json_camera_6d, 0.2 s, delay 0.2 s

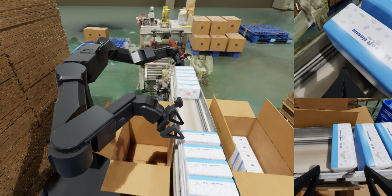R 133 123 651, 81 56 18, -16 51 -85, 81. L 295 -228 1350, 46 89 2, -72 39 -57, 0. Camera 933, 0 -83 -56
{"right": {"position": [0.133, 0.123, 0.651], "rotation": [0.565, -0.655, -0.502, -0.163, 0.508, -0.846], "gripper": 0.081}, "left": {"position": [0.295, -0.228, 1.350], "rotation": [0.513, -0.253, -0.820, -0.722, 0.389, -0.572], "gripper": 0.000}}

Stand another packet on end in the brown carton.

{"right": {"position": [0.136, 0.124, 0.651], "rotation": [0.556, -0.669, -0.494, -0.135, 0.514, -0.847], "gripper": 0.081}, "left": {"position": [0.294, -0.227, 1.353], "rotation": [0.517, -0.249, -0.819, -0.719, 0.394, -0.573], "gripper": 0.000}}
